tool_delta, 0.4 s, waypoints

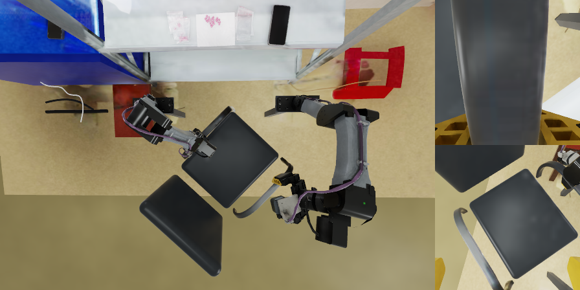R 184 617 -225, -58 79 -19, -25 5 97, 93. L -134 1009 -48, -1 100 2, -72 -2 69, 32. Camera 866, -4 100 -8, 100 4 0

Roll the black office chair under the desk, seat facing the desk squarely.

R500499500500499500500 L506536501502500472468
